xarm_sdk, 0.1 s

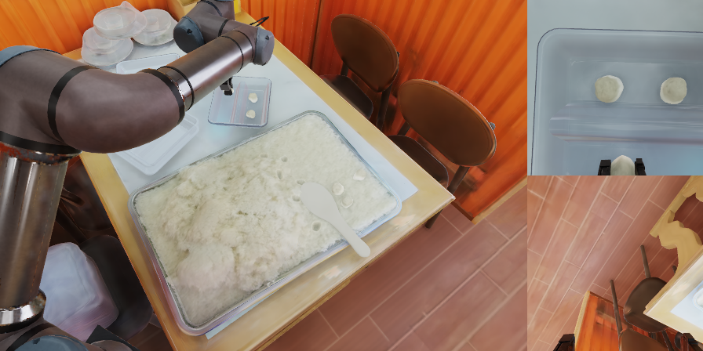R 377 -365 428, 48 -1 -88, -3 100 -3, 88. L 790 459 57, -1 0 -100, -93 -38 1, 22. Camera 128 13 795, 48 24 -84, 44 -90 0
right.set_servo_cartesian([377.1, -364.8, 427.9, -178.1, 28.7, -177.3])
right.set_gripper_position(850)
left.set_servo_cartesian([790.0, 459.0, 57.4, 179.6, -0.1, -67.8])
left.set_gripper_position(211)

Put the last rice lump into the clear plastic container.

left.set_servo_cartesian([789.2, 458.3, 40.2, 179.7, -0.2, -68.0])
left.set_gripper_position(215)
